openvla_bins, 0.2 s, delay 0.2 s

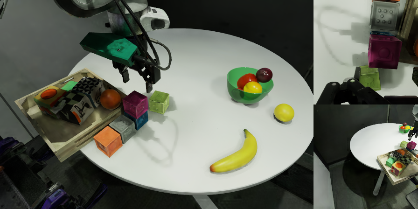R -55 -53 565, 3 71 70, -83 -38 42, 81. Camera 492, -3 -73 -69

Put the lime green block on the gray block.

136 131 139 128 125 125 249
